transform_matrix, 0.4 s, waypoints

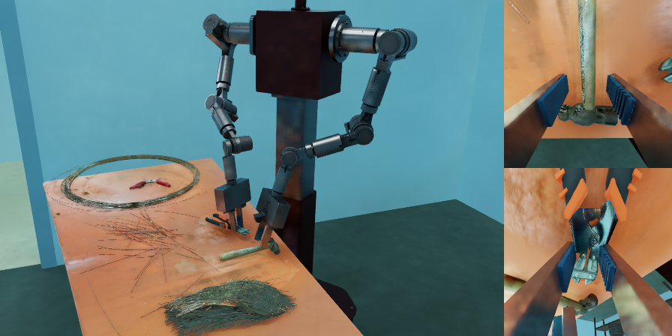R 260 -77 34, 1 14 -99, -100 6 0, 26. L 316 69 48, 26 -19 -95, -57 -82 1, 45. Base. Head -33 57. Camera 1517 880 839, -77 -54 -34, -58 82 0
right matrix: -0.056 -0.998 0.012 0.260 -0.988 0.057 0.144 -0.077 -0.144 -0.004 -0.990 0.034; gripper: 0.026
left matrix: 0.781 -0.568 0.259 0.316 -0.537 -0.823 -0.186 0.069 0.318 0.006 -0.948 0.048; gripper: 0.045
base: 0.000 0.000 0.000
head: -0.569 0.998

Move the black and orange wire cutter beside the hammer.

right matrix: -0.052 -0.999 0.009 0.258 -0.988 0.053 0.144 -0.077 -0.144 -0.001 -0.990 0.054; gripper: 0.000
left matrix: 0.781 -0.568 0.258 0.312 -0.537 -0.823 -0.185 0.074 0.318 0.006 -0.948 0.067; gripper: 0.056
